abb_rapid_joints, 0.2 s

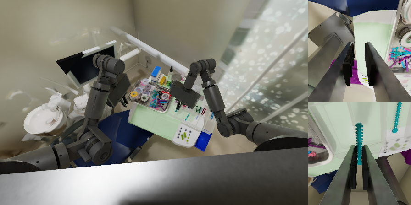R joints 130 -88 -94 -77 11 124 71, 465 -185 84, -15 16 -98, -72 -69 0, 6. L joints 44 117 -82 -75 11 128 -97, 479 132 159, -9 -15 -98, 86 -50 0, 13. Torso joints 361. Base. Head -5 58. Camera 64 -6 816, 53 -4 -85, -8 -100 -1
T_ROB_R: MoveAbsJ [130.4,-87.6,-94.4,-76.7,10.9,124.1,70.9], vmax, fine, tool0;
T_ROB_R: g_MoveTo 5.9;
T_ROB_L: MoveAbsJ [44.2,117.4,-82.3,-74.7,10.5,127.5,-97.0], vmax, fine, tool0;
T_ROB_L: g_MoveTo 13.5;
Set_torso [360.7];
Set_base [0.0,0.0,0.0];
Set_head [-4.9,58.0];

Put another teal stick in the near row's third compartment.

T_ROB_R: MoveAbsJ [128.7,-85.2,-94.4,-80.6,13.1,126.8,67.5], vmax, fine, tool0;
T_ROB_R: g_MoveTo 4.5;
T_ROB_L: g_MoveTo 12.5;
Set_head [-4.8,57.8];
